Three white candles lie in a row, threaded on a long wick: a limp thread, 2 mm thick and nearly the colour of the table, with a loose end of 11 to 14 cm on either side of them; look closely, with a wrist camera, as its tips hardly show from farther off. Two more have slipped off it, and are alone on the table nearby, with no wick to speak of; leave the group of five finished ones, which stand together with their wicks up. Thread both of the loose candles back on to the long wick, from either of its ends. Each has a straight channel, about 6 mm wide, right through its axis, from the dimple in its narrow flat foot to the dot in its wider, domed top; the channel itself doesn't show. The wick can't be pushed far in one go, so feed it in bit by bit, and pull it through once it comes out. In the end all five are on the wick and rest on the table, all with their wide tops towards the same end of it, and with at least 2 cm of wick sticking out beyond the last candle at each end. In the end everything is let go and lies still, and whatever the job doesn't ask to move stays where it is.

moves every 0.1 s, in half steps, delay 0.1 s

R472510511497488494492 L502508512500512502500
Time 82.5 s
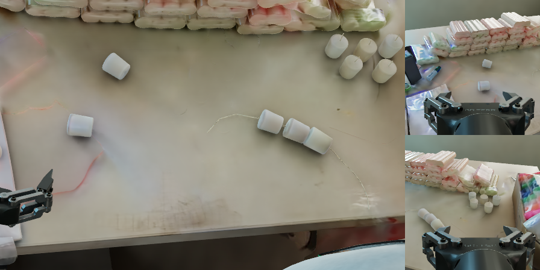C563 R633671335473557577594499534102e642633190 L467673321519559578598498478102e471623175

R445520519494474487492 L503516523498526502500
R453512518495478491494 L499514520498520502500e424486529
R453514518495478491490e579488544 L495514520500518502492e425478531
R443522521494472487492e599486565 L503520521498526504492
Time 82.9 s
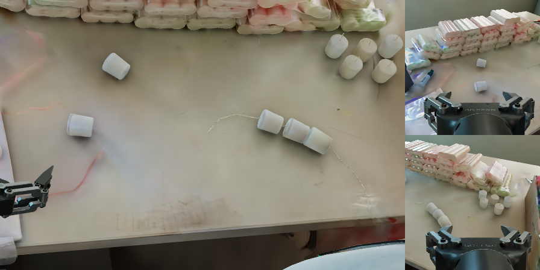C563 R625674339467563570588494547093e652633197 L468675325530560574593499463100e459621180

R452516516495476489494 L498518516498520504494
R455516518495478489490 L497514520500520502494
R445522521494474487492 L503518525498526502495
R455514518495478489494e571484576 L497514522498520502500e440482547
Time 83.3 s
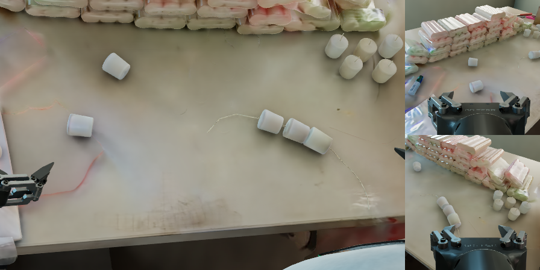C563 R615678342461568562579490561083e666631208 L469678328540561568586500450092e448619187

R455516518495478489491e594450597 L497516520498520502495e444478547
R445524519492472487492 L501522520498526504500
R460520515494478487494 L497514520499518504500
R462520517496478487490e567432625 L495516520498518502495
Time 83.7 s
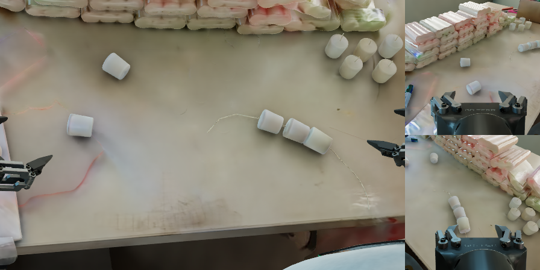C563 R605681346456573553567487573073e683623230 L469681333549563561577501436087e436616199

R443524519494472487491 L503520523498526502495
R465516518496478487494 L495514522499520504500
R463514521496480487491e519452621 L498516518498520502495
R447522523494474485492e509440652 L501518522498526502500
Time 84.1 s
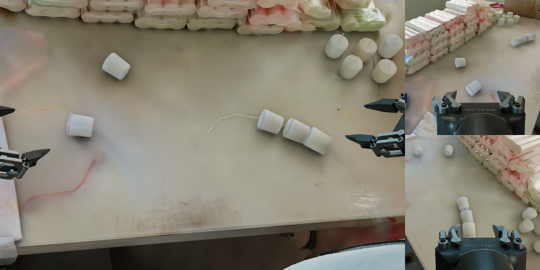C563 R594685349454578542553486584062e692612256 L471685336558564550565501424081e427613211

R461518523496476485494e504446630 L495512522499518504500
R458522527494472483490e489442646 L495516520498518504495
R449524534492468481492e473434666 L503518521498526502495
R456518529496474483494e471446633 L493512521500520502500
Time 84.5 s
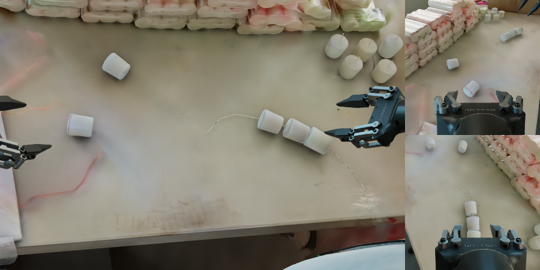C563 R586688351454582533541487590052e691606275 L471687340564565541553502415077e421609223

R452520532496470481491e456444642 L492518517498518504494
R447520536494468481492 L500520518498526504495
R462514527496480487494 L495510520499520504500
R462516527497480490490 L493514519498518502495
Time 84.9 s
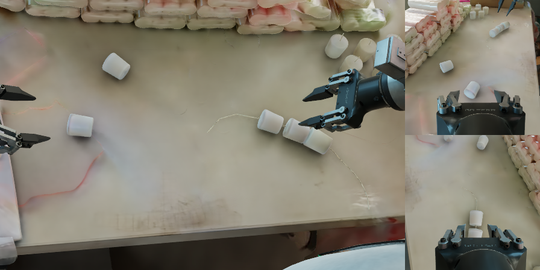C563 R574692357458589520519487597042e681597302 L471690345568567529537502407070e417608239

R451524522494474487491 L502516518498526502500
R455514522497480490494e440476577 L499510520500518502500
R459514525496480487491e430464578 L499510522500518502495
R455522524494472485492 L501518520498526502500
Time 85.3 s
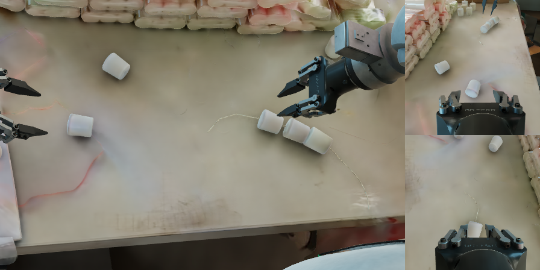C563 R566696359463592509502491600032e670594317 L471693347570569516521501402065e420616248

R465514524497480490494 L503510521500516500500e510516550
R475518521497484490492 L499514520500514502500e506502549
R472524517495480489493e425468551 L498522514498520504500
R468518516497480492495e425464549 L506518517500518502500
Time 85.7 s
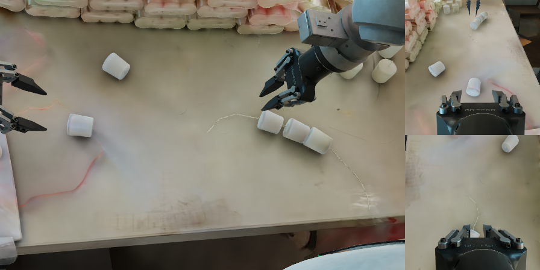C563 R557699362468595500486495599021e657590328 L473696350571570505506501400062e423621258

R488520515499486492500 L503520510500512502500
R495524507497490494500 L503522506500510500500e502490533
R496524503497492494500 L507522505498508500500e498482532
R496522503499492496500e466488516 L500518502498506502500
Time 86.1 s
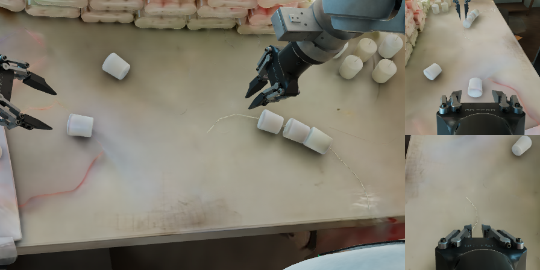C563 R555703364473596496477498597020e647586334 L474700351571570499498500400062e425623265

R496518501499494496500e468484514 L501510504500506502500
R499514506501496496500 L504512502
R497510506500496498500 L504510502500504500500e498484518
R500512502498494498500 L502510502500506500500e495478520
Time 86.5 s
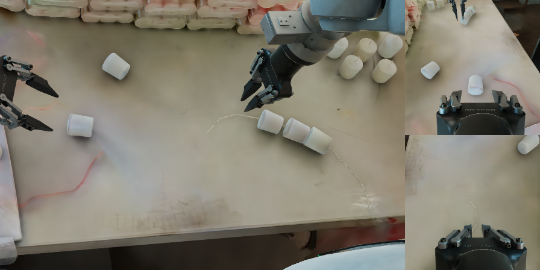C563 R554706364475597494473499596020e641585336 L475702352571570496495500400062e426622269

R498514500498494498500e472488511 L498510502
R498510502e475484509 L499506504
R501504504 L502504502
R501500504 Le499492508
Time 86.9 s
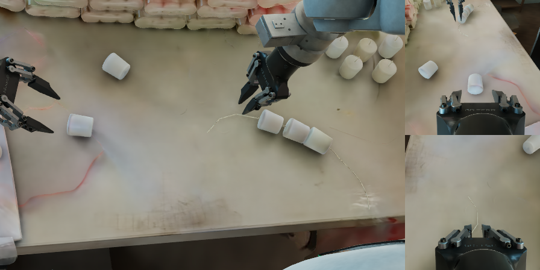C563 R554708364476597493471500596020e638584337 L475704352571571495493500400062e425620271

Le497490506
hold
hold
hold
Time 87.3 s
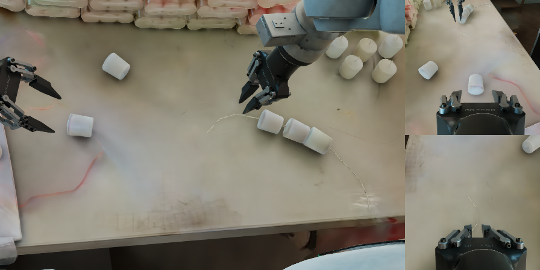C563 R554708364476597493471500596020e638583337 L475704352571571495493500400062e425620272

hold
hold
hold
hold
hold
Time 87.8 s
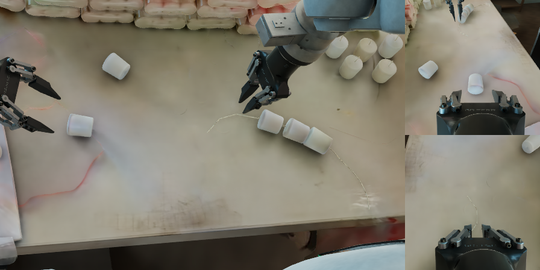C563 R554708364476597493471500596020e638584337 L475704352571571495493500400062e425620272

R496512499500496498500 L516514500500500500494
R494520499500494498500 L528526500500500500494
R496520498500494500500 L531526496498502500495
R500518498500496500494 L525522495
R500518500500496500494 L520520499e499492508
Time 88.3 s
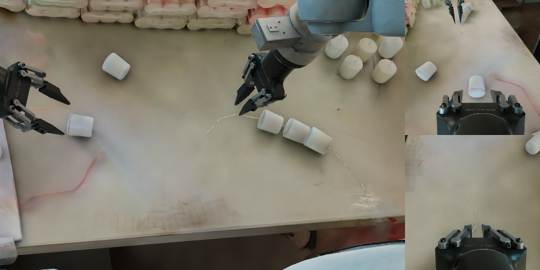C563 R553711364477597493468499595019e636585338 L479707353571571495493500400057e426621272

R498516498 L519520496e497488508
R500512498 L509512495
R500508498 L506506499
R500508500 L510506499
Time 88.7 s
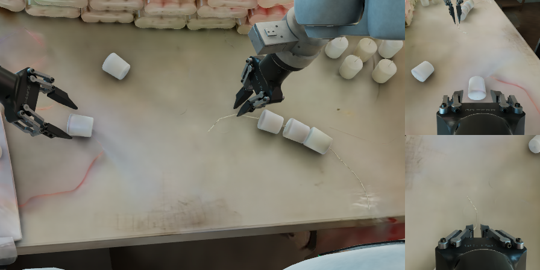C563 R552713364477597492467499594014e634586338 L481711353570571495493500400056e426620274

R500508500e490498503 L512510498
R500508498e490498503 L515512496e497492506
R500506498 L513512496e497490506
R500504500 L508508497
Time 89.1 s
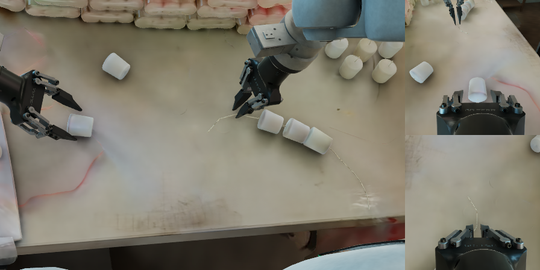C563 R552714364477597492466499594014e633586339 L484712352571571495493500400056e426620275

R500504500498500500485 L504504499500500500470
R500504498498500500485 L504502499500500500470
R500502498500500498492 L504502499500500500478
R501502496 L502502496500500500490
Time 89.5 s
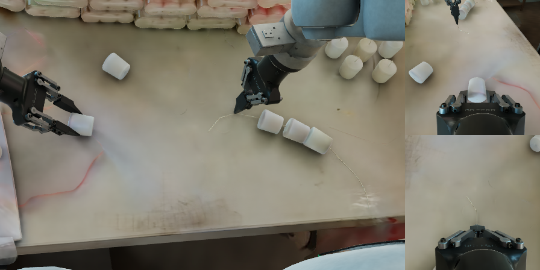C563 R552715365477597492466500594000e633586339 L484713353571571495493500400037e426619275

R499500496 L502502496500500500490
L501502496500500500490
hold
hold
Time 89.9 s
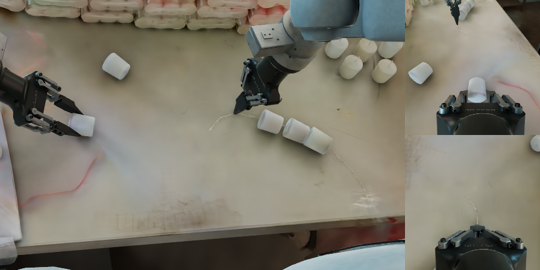C563 R552715364477597492466500594000e634586339 L484713352571571495493500400037e425618274

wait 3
R500492500499504504500 L510478501498490500490
R502484502499508506500 L520454503498482502490
R503484504499518510500 L547448508502480500490
R501490506498524514500 L571456509504482499490
R504496501496522514500 L573468499502488498490
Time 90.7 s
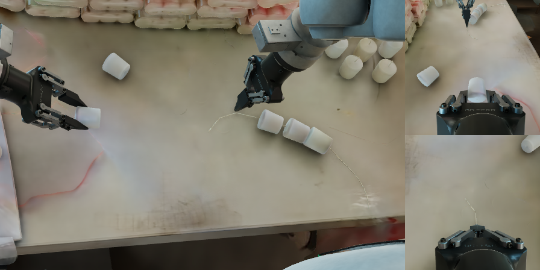C563 R552712365470595495476498597000e639587337 L491706353569572505509499400037e422615269

R504498501496522514500 L570474503502490498490
R500494502498522514500 L573478509502488498490
R504496501498522514500 L572482505500490498490
R502496500496522514500 L576486506500490498490
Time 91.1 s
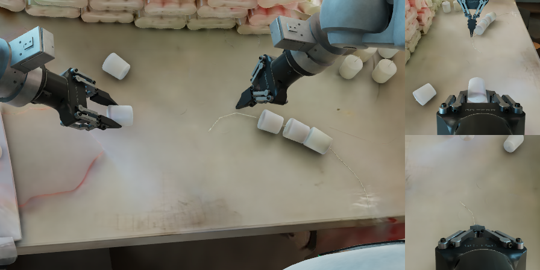C563 R552711366462592498490498599000e646590334 L502704354568572511516499401037e422615267

R504496501496524514500e535510480 L580492508502488498490e512530498
R502496502498522514500e531506482 L578492504502490498490e514534498
R504500499499510508500 L568498505502490498490
R504502497 L555500511502488498490
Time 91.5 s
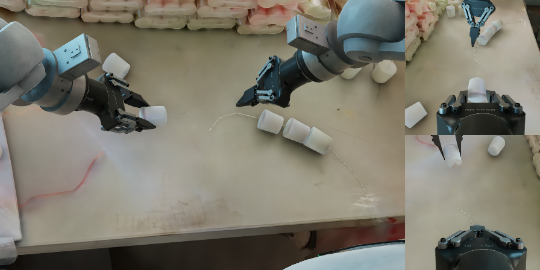C563 R552710366454589503504499600000e652592330 L516704355567572517525499403037e424620267

L548504506500490498490
L539500507500492498490
L528496506
Re493488505 L519502507502494498490
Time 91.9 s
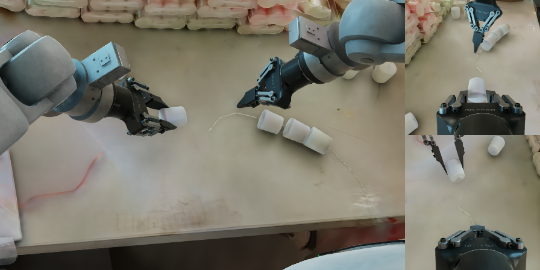C563 R552710366453588503505500600000e653592330 L524706355566572521531499405037e426624267

Re491486507 L513508510502490498490
L513508506500492498490
L511504507500494500490
L509502509500494500490
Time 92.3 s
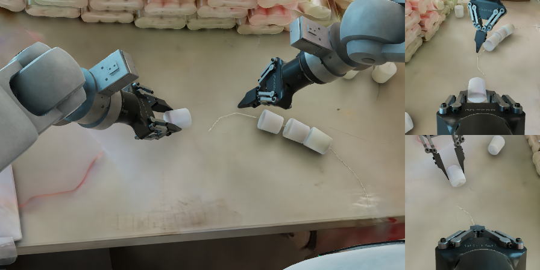C563 R553710366453588502505500600000e652590331 L525708356564572525536500407037e427626267

L511502507500494498490
L509504507502494498490
L509502507502494498490
Re493490505 L507498505
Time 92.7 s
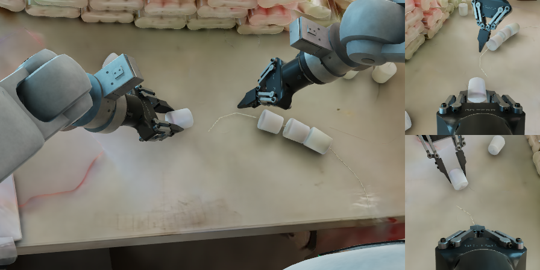C563 R553710366453588502505500600000e652590331 L526710356563572528540500408037e428627266

Re493490505 L505494505
L503492506
L503492506
L503492506
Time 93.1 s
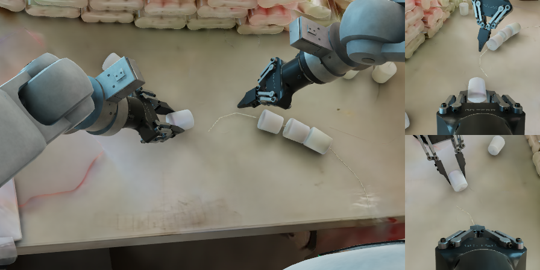C563 R553710366453588502505500600000e651589331 L527711356563572528541500409037e428627266

L503492506
L503494504
L503496504
L501498504
hold
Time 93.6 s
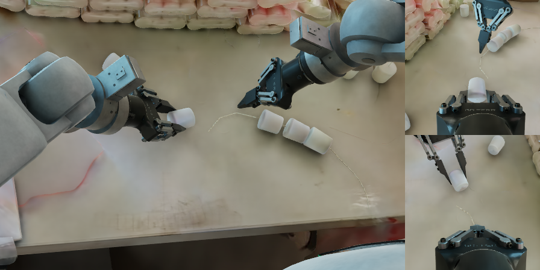C563 R553710366453588502505500600000e651589331 L527710357563572529541500409037e428628266

hold
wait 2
R500504500501488492514
R500506498502474484507
R498506504505468480507
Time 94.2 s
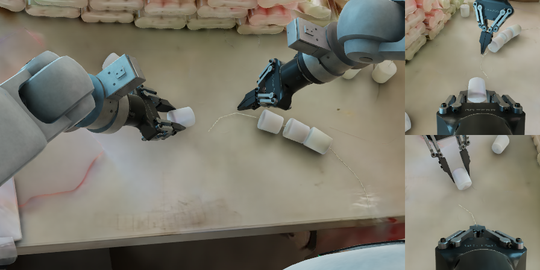C563 R552711365458591498495500600007e647587333 L527710357563572529541500409037e428628266

R501508506505468480500
R501508504505466480505
R503508506505466480505
R501508506504474484505
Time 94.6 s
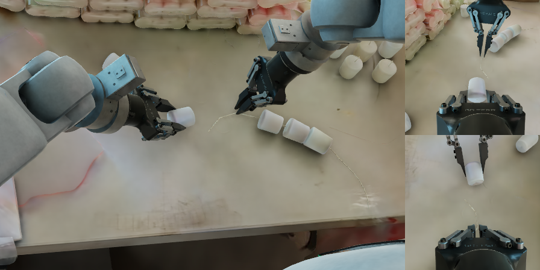C563 R552713364471596492471499596010e636583338 L527710357563572529541500409037e428628266

R501512506504482488500
R500516502501490492500e485518504
R498518502e498526500
R498512500500502500487
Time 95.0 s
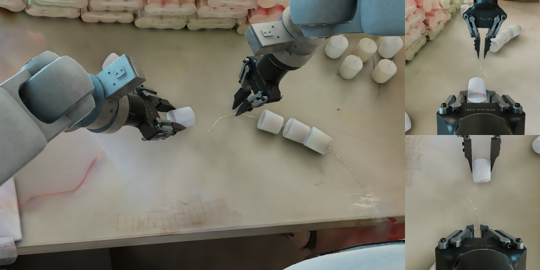C563 R552715365478597491463500593013e629583340 L527710357563572529541500409037e428628266

R504504502500502500487
R502500502500500500493
hold
hold
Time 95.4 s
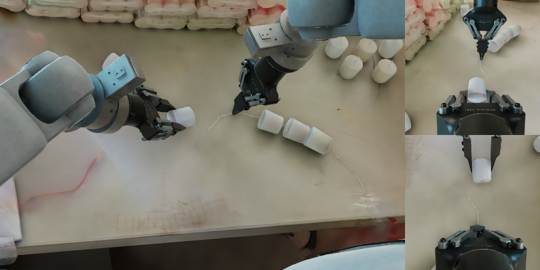C563 R552716365478597491463500593000e631585339 L527710357563572529541500409037e428628266

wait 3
R502492502499506504500
R501482504499510506500
R504484502498522512500
R500488502498532518500
R504494499495536520500
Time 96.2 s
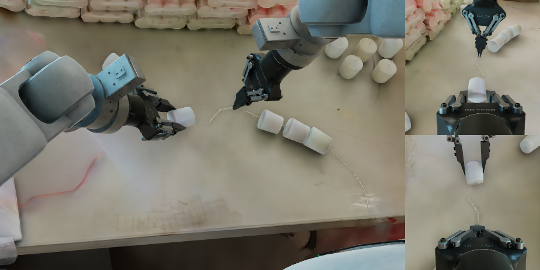C563 R552713366470595494474498597000e636586338 L527710357563572529541500409037e428628266

R502494498495534520500
R502492498495534520500
R504492499495534520500
R502496496496520512500
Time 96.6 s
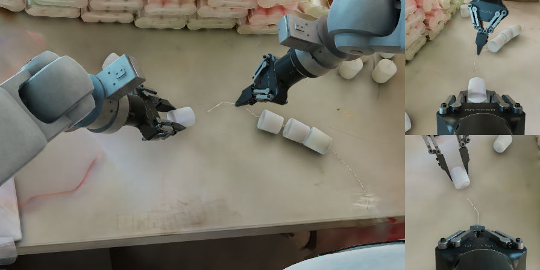C563 R552711367457590501499499600000e648590333 L527710357563572529541500409037e428628266

R501500494498506504500
R496498498
hold
hold
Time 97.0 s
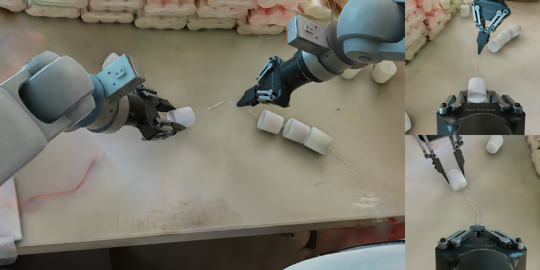C563 R553711367454589502505500600000e652592331 L527710357563572529541500409037e428628266

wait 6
L513498506500496498490
L527498511502492496490
L531500510501492496490
L528502506501494496490
L519500508
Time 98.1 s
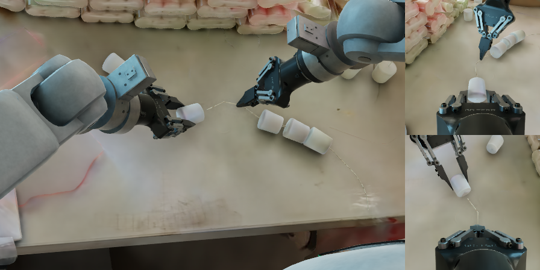C563 R553711367454589502505500600000e652592331 L533709360564570533546500411037e430631267

L515504506
Re493486505 L515504510498504502490
Re493484505 L514504516500508502490e510498532
L516502520500516500490
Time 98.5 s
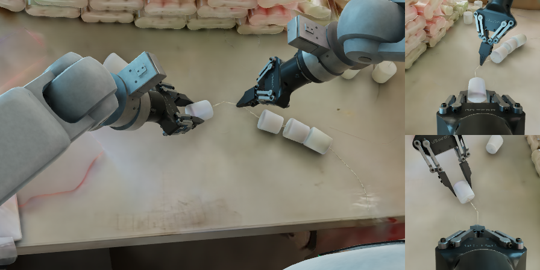C563 R553711367454589502505500600000e652591331 L536709362565569531543500410037e433632271

L514506518500524498490
L509506521500530498490
L506510519500534498490
L505510521500534498490
